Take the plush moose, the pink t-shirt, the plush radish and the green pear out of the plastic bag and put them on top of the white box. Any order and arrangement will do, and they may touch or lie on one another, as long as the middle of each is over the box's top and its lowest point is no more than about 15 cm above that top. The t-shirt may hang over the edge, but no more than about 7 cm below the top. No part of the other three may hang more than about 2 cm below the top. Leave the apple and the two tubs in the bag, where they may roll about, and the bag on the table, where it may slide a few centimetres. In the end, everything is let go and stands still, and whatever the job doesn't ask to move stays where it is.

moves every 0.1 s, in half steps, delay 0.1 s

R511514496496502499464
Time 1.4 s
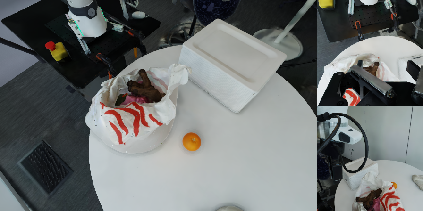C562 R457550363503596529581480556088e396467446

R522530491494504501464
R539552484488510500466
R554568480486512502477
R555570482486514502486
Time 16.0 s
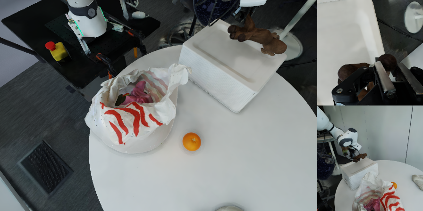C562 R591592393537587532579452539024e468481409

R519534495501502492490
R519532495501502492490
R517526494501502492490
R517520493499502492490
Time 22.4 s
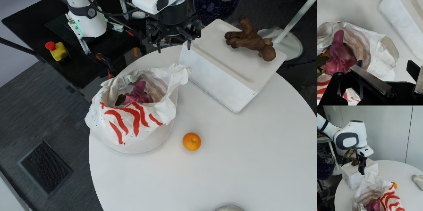C562 R514587343513599504599488499089e433464415

R407508474497520520500
R398514468497522522500
R415510477497518518500
R419522474500518514500
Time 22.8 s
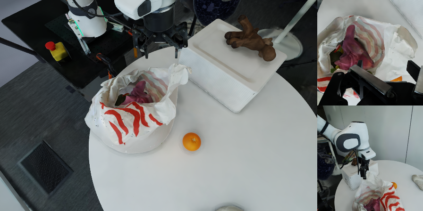C562 R504589338507600501599494492089e431464414

R423534472500520512500
R419548463500522512500
R434542468498518510500
R444550467497516508500
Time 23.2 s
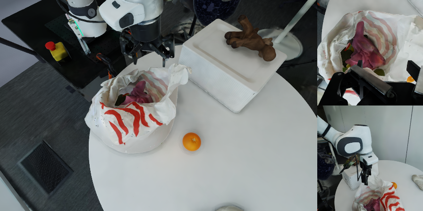C562 R495593334503600501599497484089e431464413

R456552471497514506500
R461552474497514506500
R463548476499514506500
R469542479499512504500
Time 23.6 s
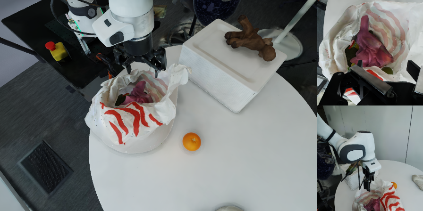C562 R489600330502600501598498479089e434465409

R476528484499510504500
R480522487500510502500
R483518489500510502500
R485518490500510502500
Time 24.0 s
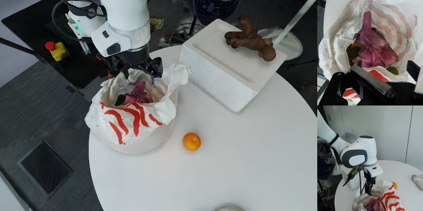C562 R487605328501600500597500477089e436467406

R485518490500510502500
R485520490500510502500
R486520488500510500500
R485514490500510500500
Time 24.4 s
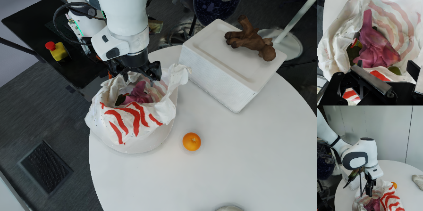C562 R486607327500600500597500475089e437467405

R487510492500508502500
R489504494500506502500
R491502495
R493500495
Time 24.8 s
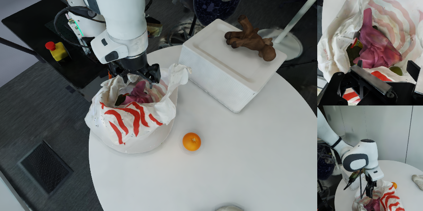C562 R485609326501600500596500474089e438468404

R493500495
R493500495
R494500497
R496500497
hold
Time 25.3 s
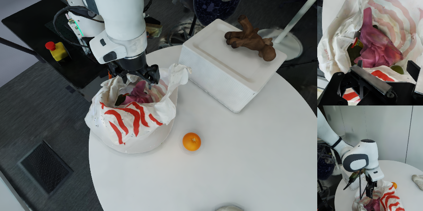C562 R485609326501600500596500472089e438468404

hold
hold
R495520505
R492540511
R492566515500502500500
